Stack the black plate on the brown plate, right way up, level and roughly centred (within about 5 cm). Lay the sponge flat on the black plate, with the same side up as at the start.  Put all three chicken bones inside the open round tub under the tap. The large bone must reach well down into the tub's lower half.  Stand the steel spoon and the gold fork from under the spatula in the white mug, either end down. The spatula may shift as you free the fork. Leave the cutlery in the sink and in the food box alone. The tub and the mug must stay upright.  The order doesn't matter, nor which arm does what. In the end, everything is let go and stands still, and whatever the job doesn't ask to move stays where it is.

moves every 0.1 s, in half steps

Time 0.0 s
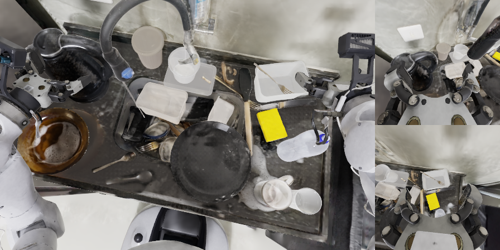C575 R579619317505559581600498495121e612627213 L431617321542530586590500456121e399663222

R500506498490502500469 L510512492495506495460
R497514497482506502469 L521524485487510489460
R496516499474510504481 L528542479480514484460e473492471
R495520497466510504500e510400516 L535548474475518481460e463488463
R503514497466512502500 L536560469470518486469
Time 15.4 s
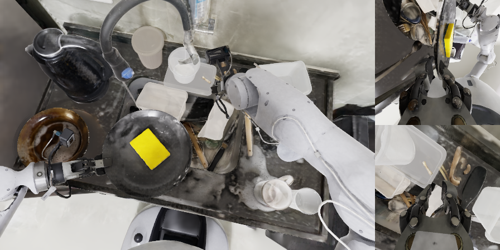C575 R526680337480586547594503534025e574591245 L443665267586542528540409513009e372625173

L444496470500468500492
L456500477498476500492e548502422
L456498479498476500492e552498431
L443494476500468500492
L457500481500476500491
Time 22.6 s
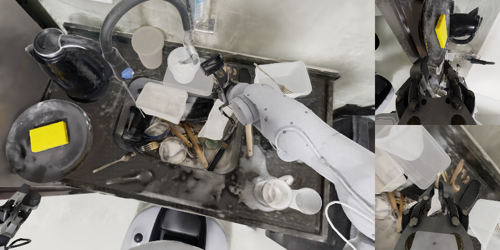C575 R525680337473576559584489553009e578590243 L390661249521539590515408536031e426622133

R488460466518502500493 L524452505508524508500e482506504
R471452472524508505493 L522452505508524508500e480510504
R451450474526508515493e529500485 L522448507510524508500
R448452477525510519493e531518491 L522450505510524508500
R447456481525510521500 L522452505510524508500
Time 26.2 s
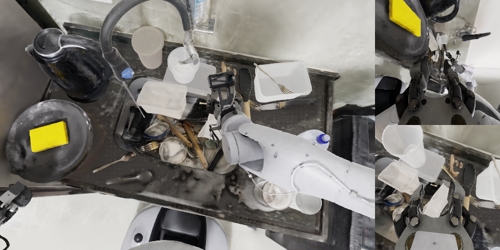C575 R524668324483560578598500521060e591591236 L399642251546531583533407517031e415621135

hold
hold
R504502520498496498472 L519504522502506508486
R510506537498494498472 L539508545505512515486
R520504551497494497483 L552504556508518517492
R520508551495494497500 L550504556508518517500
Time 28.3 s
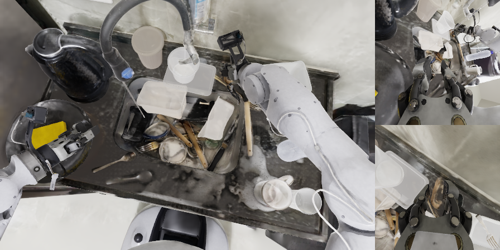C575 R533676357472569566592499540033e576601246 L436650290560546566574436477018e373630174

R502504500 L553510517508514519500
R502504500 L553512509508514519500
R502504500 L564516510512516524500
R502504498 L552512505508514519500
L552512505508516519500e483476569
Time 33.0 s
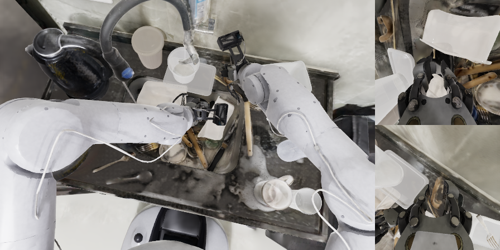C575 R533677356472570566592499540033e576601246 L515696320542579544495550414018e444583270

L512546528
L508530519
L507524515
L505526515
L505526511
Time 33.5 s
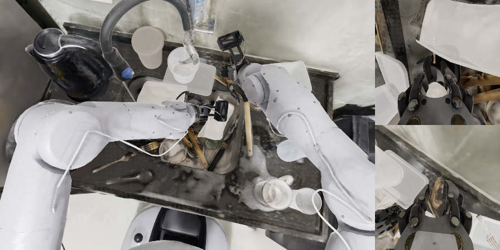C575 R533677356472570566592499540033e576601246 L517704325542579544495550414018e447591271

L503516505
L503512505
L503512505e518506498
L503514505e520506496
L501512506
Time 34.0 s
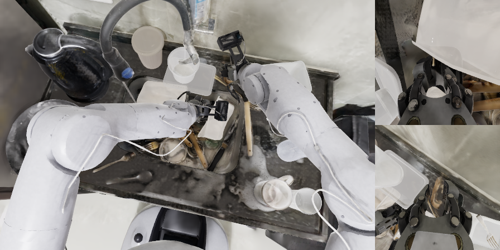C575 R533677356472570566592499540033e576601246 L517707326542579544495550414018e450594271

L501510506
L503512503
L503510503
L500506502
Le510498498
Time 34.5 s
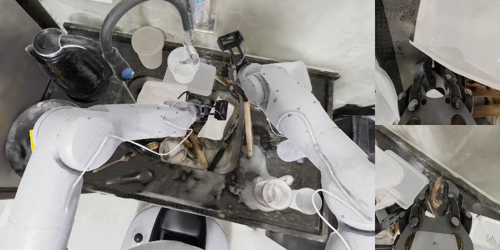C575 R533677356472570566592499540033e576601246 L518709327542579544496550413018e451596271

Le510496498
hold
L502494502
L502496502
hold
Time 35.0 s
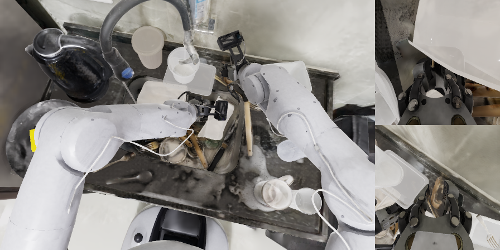C575 R533677356472570566592499540033e576601246 L518709327542579544495550413018e452596271

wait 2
L504504507
L505508513
L502510510500502500500
L501512506
L502512508
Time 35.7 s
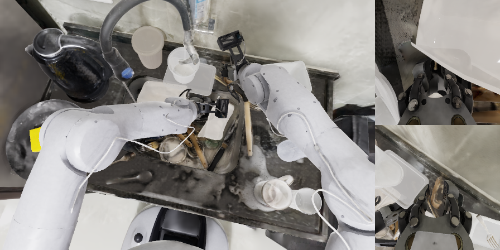C575 R533677356472570566592499540033e576601246 L519710330543579543495550414018e453598271

L501512506
L499512506e516508496
L500512508e518508496
L500512508
L499508504
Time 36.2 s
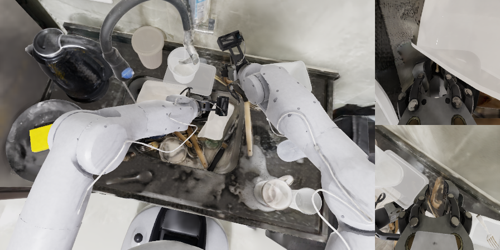C575 R533677356472570566592499540033e576601246 L519712332543579544495550414018e455600270

L498508498
L497506497
L497506497
L497506497
L497506497
L497506497
L497506497
L499506496
L499504496
L497504497
L497504497
L499504496
L500504498
L498504498
L497504497
L499502496
L499502496
L498504498498500498482
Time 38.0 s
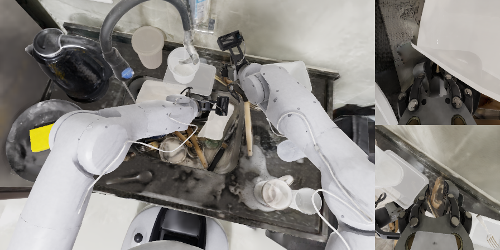C575 R533677356472570566592499540033e576601246 L520712332543579544495551414017e455601270

L498506500498500498482
L499502504500500500493
L498502502500500500493
L496504501500498500493
L497502503
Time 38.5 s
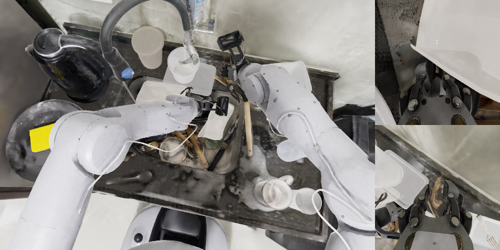C575 R533677356472570566592499540033e576601246 L520712332544579543495550413008e455601270

L496502501
L496502501
L496502501
L496502501
L496502501
L496502501
L496502501
L496502501
L496502501
L497498497
L496494493
L495490489
L497486488
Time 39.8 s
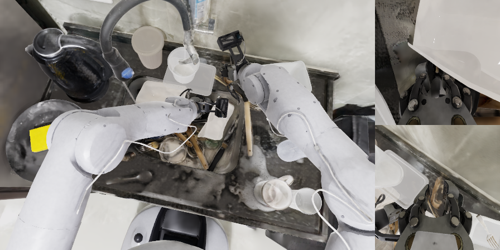C575 R533677356472570566592499540033e576601246 L519712330543579543495549413008e455600270

L499486496
L503488503
L502488510
L502488510
L504488509
L504488509
L504490507
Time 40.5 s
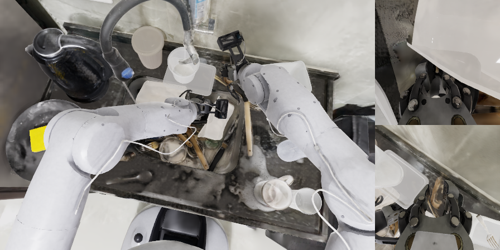C575 R533677356472570566592499540033e576601246 L519712329543580542495549413008e455598270

L501494506
L501496504
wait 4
R498510509 L498492490
R498520517 L494484481
R495530515500498500500 L492474473
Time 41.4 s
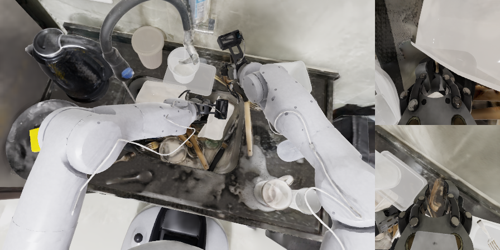C575 R533679359472569566592499540033e573604247 L518708327544579543495550413007e453594270

R494534512 L492466473
R495532507 L490458476500500498493
R495526503 L488452476501496496493
R496514501 L485448481502488489493
R498506498 L483448481502482483493
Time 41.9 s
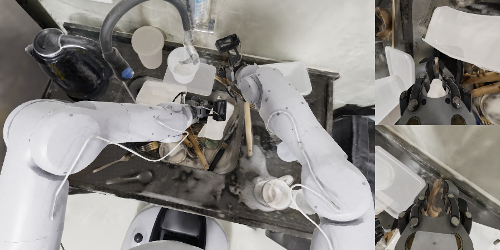C575 R533685360472570566591499540033e570609248 L515696323545575548504552414007e447583269

L480448482503478477493
L479448480503478475493
L478450484501478475493
L479450488502476473493
L478450495504476472493
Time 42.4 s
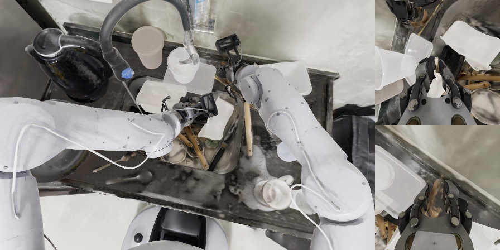C575 R532685360472570566591499540033e570609248 L510683321549563560533551420007e435578269

L478454495502478473493
L478452501504478470493
L476454503504480470493
L474462504502480473493
L475462506504478472493
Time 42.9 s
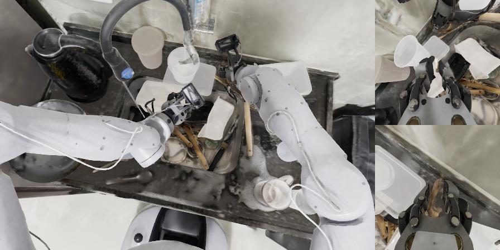C575 R532685360471569566591499541033e570609248 L503668324549544575563542434007e418582269

L479464507504478470493
L479470509502480471493
L481474515502478471493
L483480516502480473493
L492492508500488484493
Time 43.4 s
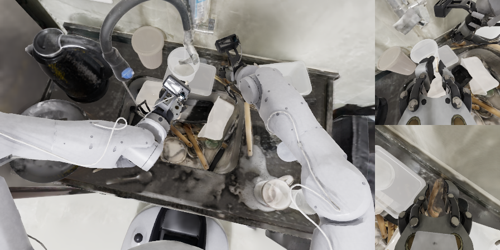C575 R532685360471569566591499541033e570609248 L498660328543530585582526449007e408592268

L492494508501490487493
L492490510503490485493e505506503
L490494510501490485493e509500504
L495494507502494491493
L499494504503496493493
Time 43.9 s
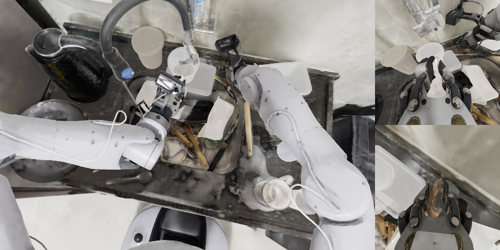C575 R532685360471569566591499541033e570609248 L496657330540523589588518456007e408594268

L497500503501494494493
L495498505500494492493e513492503
L495496505500494492493e515486505
L497494507503496495493
hold
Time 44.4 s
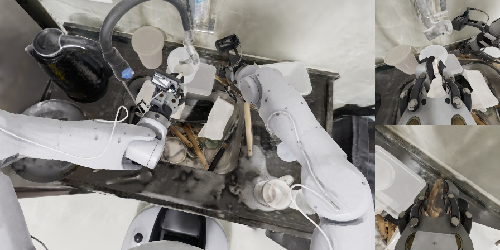C575 R532685360471569566591499541033e570609248 L494655332536519591591512461007e409594269

L502504498e506496501
L502504498e506494501
L503502497
L503502497
L503502497
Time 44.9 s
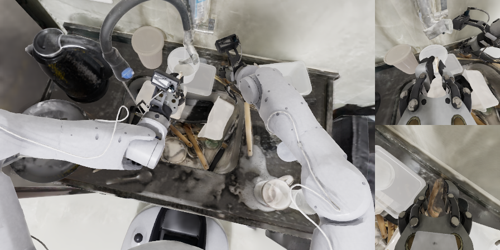C575 R532685360471569566591499541033e570609248 L494655332536519591592512462007e410594269

hold
hold
hold
R500500500500500500468 L504500518
R500500500500500500468 L506498538
R500500500500500500482 L508492552
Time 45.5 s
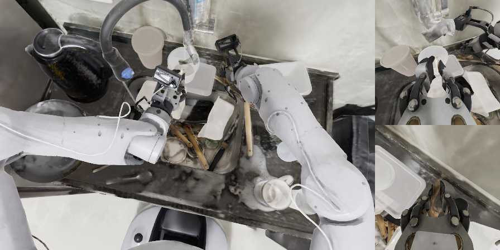C575 R532685360471569566591499541016e570609248 L496656337536520591591511461007e412593269

R500500500500500500486 L508492552500498502493e540466505
R500500500500500500486 L507494539e540466505
R500500500500500500486 L507492533500500502493
L507500529
L504500526
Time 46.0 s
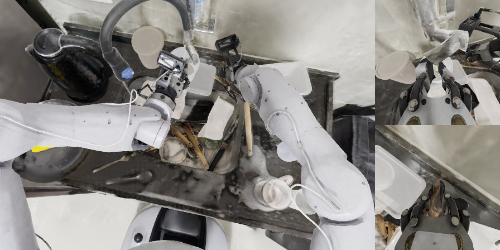C575 R532685360471569566591499541016e570609248 L498656346536521591592511461007e419588271

L504500518e523486501
L503506512496500501493e523486501
L505502511
L505502511
L504508509498498500493
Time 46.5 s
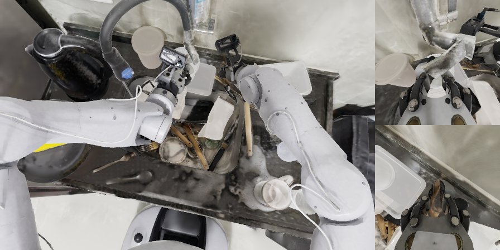C575 R532685360471569566591499541016e570609248 L499657349536522591592511461007e423587271

L504512507494498499493
L505508505e516492500
L503502503e515490501
L501496504
L499496504
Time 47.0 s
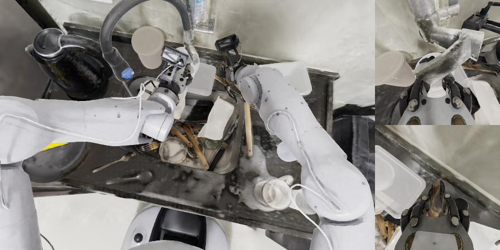C575 R532685360471569566591499541016e570609248 L500659350535525590592510462007e425586271

hold
hold
hold
R498482492498494498490 L500498500500500500514
R496464484495490495490 L500498500500500500514
R500448484495490497490 L500500500500500500511
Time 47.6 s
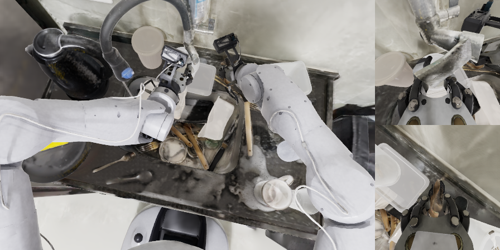C575 R531682358470571563590498544015e571606248 L500658350535524590592510462018e425586271

R498446484496490501490
R495456487496498509490 L490490484504500501500
R492464492498504517490 L480480468510502500500
R492470492497506521490 L478488448506502501500
R492468492496506526490 L479498435e480484492
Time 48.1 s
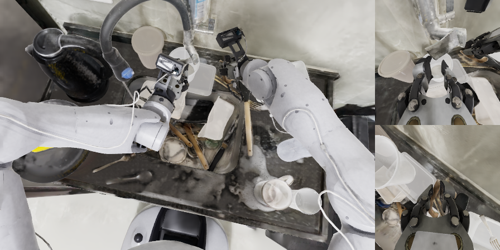C575 R528672354461570560588511546015e577600245 L496656342536520591592512462020e421585270

R495474495498504519490 L488500445e490484494
R493476495498504517490 L484500446496508501500
R486472493497506521490 L478500437494512499500
R487470495497506521490 L474502438492512500500
R483468496497506521490 L472502439488516503500
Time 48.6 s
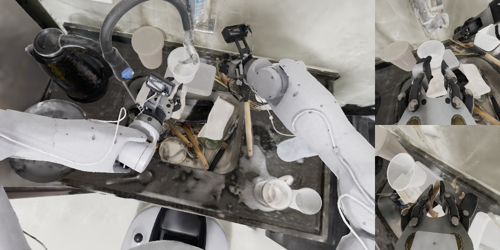C575 R524665352451564560587528541015e581600244 L492656326544525586587510452020e414578266

R474464496497508521490 L467502438485522505500e463444465
R477466497498506519490 L470500447487520505500e470450466
R473462498498506519490e515510495 L468500448489518507500
R471462498498508519490e513510495 L469502443487520507500
R468468495498506519490 L468502450489518505500
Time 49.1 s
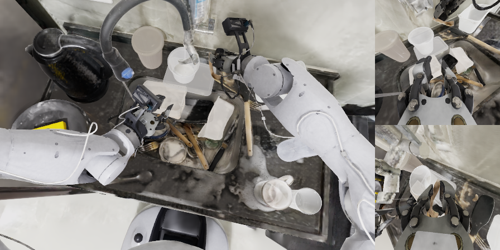C575 R518657351446557562584541536015e584601243 L486658312557537573577507436020e407567258

R483482498498504511490 L480498474495508503500
R494488499499502506490 L483500479495506503500
R496490501 L486500472495510503500
R496492501499502504490 L484502475495508505500
R496492499 L487500480495506503500e482492482
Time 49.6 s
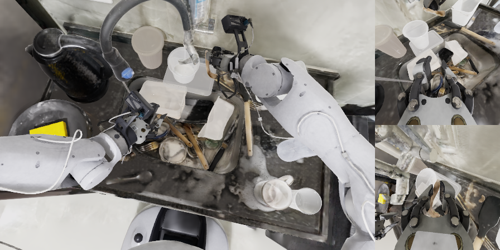C575 R514654351444554562582547533015e584601242 L481658304563544565570505429020e404561252

R496492499501502504490 L490498484497506503500e482494484
R496494501 L491498488
R500494502 L495500487498504500500
R498494500499502504490 L495502487496504501500
R498494500 L493500489498504500500
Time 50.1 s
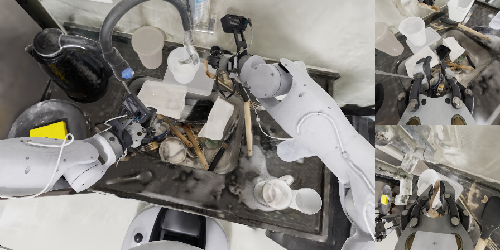C575 R513653351443553563581548533015e584601242 L480658301564546561567504426020e401560249

R498496500 L493500489498504500500
L494500493
hold
hold
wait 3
R495498507500504510490
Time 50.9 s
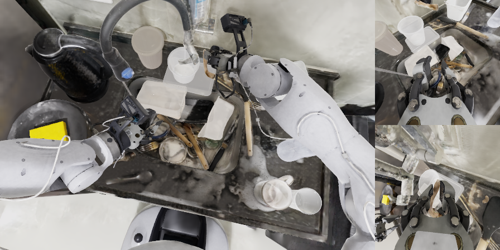C575 R513652351443553563581549533015e584601242 L479658299565547560566504425020e401559248

R489500513502506518490
R484504520504508528490
R479504525506510534490
R475508524504510534490
R472506523502508534490
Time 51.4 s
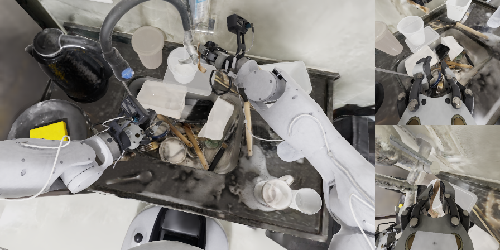C575 R508652357436532570566569529015e582611243 L479658299565547560566504425020e401559248

R473506525504506536490
R473506527506506536490
R479508525516508525490
R484504522526508517490
R491504514531508503490
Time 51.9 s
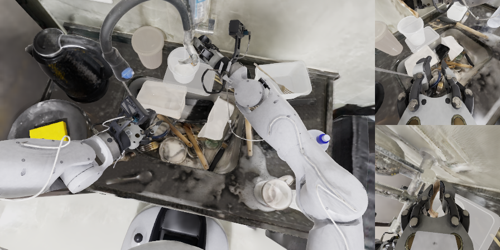C575 R504651363437504577551577538015e574623245 L479658299565547560566504425020e401559248

R497504513533512493490
R498502509532512489490
R495504507530510489490e469528501
R493504504529508485490e471524500
R492504502527510482490
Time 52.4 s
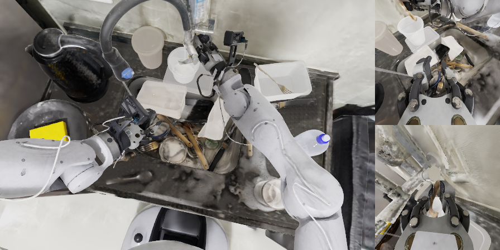C575 R504650366445487582564557552015e567628245 L479658299565547560566504425020e401559248

R484504491525504474490
R480508484522500468490
R480504482519498467490
R479502480517496467490
R489500488510498481490
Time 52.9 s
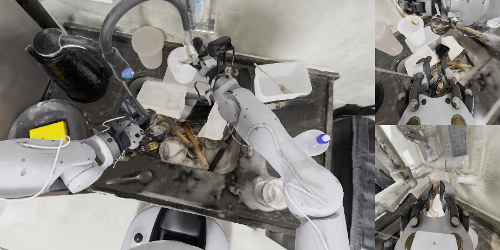C575 R500652362442487580575530559015e567626246 L479658299565547560566504425020e401559248

R490500490511498483490
R489502488514498478490
R487500489512498479490
R492498494506498488490
R494498493506498490490
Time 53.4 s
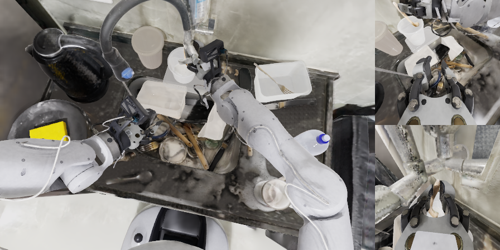C575 R498652360439489579578514561015e568623247 L479658299565547560566504425020e401559248

R494502491511498485490
R490502490512498481490
R490500490509498484490
R492498494505498493490
Re503506497
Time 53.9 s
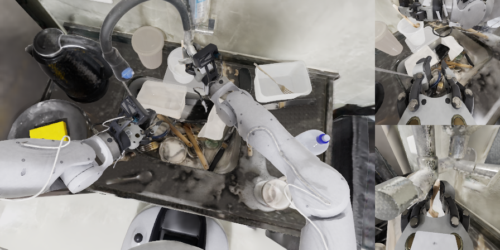C575 R496653358438490578578502563015e569622247 L479658299565547560566504425020e401559248

hold
hold
hold
hold
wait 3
R500498500500500500520
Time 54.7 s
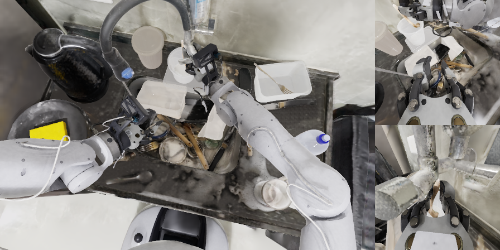C575 R496653358437490577578501563017e569622247 L479658299565547560566504425020e401559248

R500496500500500500520
R500496500500500500515
R498496498
R496496499
R496496499
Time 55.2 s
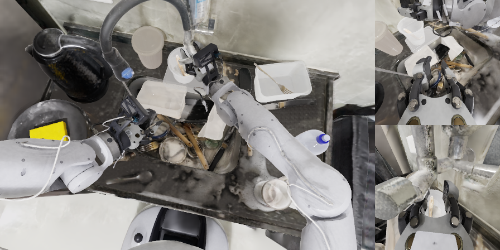C575 R496653358438490578578501563033e569622247 L479658299565547560566504425020e401559248

R498496500
hold
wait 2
R517502476498500498494
R537502453497500497494
R558506450494506491500
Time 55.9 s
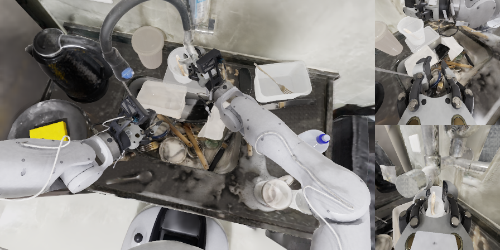C575 R500653352438493578578500562029e577619245 L479658299565547560566504425020e401559248

R566506456491512486500
R543502472492508492500
R536506488489514488500
R541518493485522479500
R543514492483522477500
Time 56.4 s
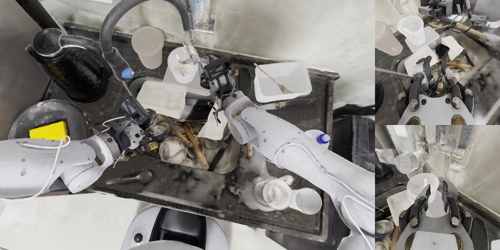C575 R512656347451511586586495550028e588610240 L479658299565547560566504425020e401559248

R544514494481524478500e518474490
R540514497481524480500e511478493
R536514498480522482500
R537516502477522481500
R533516503475522481500
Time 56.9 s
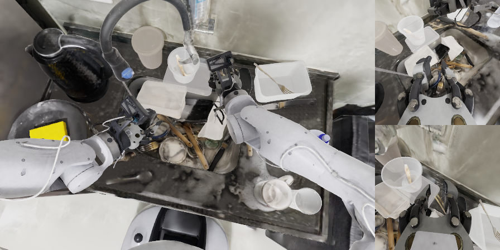C575 R523662347475537589594486532028e589602240 L479658299565547560566504425020e401559248

R530518504474520483500
R530516507476520485500
R535518511474522485500
R535520509472520486500
R535520511472520486500
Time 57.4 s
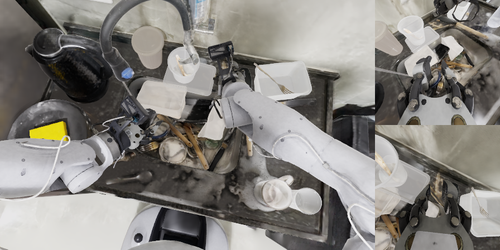C575 R531668347496560580596481520028e582596243 L479658299565547560566504425020e401559248

R538522512472520486500
R531522511475518489500
R527520510478516493500
R523518509482514494500
R512512506491506496500
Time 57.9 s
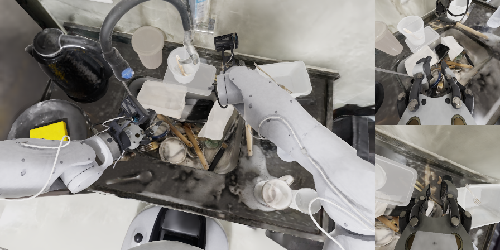C575 R539673349513576563597476509028e570595247 L479658299565547560566504425020e401559248

R509512502493504497500
R515514501489506498500
R515514503489508498500
R513512503491508498500
R509514502489506498500
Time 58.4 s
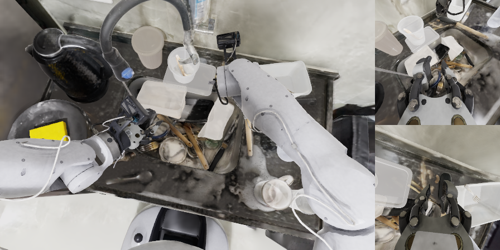C575 R542676349518582555597475506028e565597248 L479658299565547560566504425020e401559248

R511514502490506500500
R509510504494504499500
R507506503
R502504500
hold
